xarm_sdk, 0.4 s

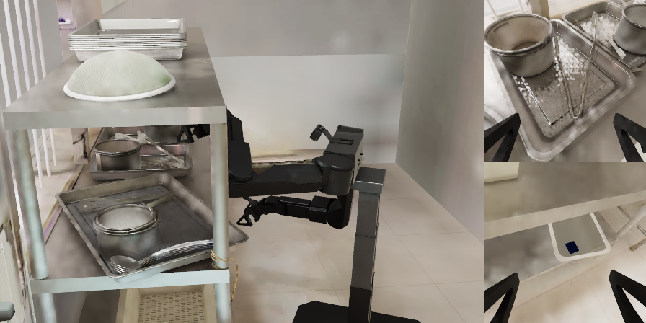R 601 -280 -389, 83 -9 -55, 0 -99 15, 100. L 662 180 146, 83 -17 -53, -20 -98 0, 100. Base. Camera -138 1924 740, 30 -89 -34, -95 -32 0
right.set_servo_cartesian([600.8, -280.4, -389.4, 164.4, -55.1, 12.7])
right.set_gripper_position(847)
left.set_servo_cartesian([662.0, 180.3, 145.8, 179.5, -57.7, -10.9])
left.set_gripper_position(846)
base.move(0.0, 0.0, 0.0)

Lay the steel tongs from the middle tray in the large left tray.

right.set_gripper_position(845)
left.set_servo_cartesian([662.0, 180.3, 145.7, 179.5, -57.7, -10.9])
left.set_gripper_position(844)
base.move(20.1, 4.1, -1.1)
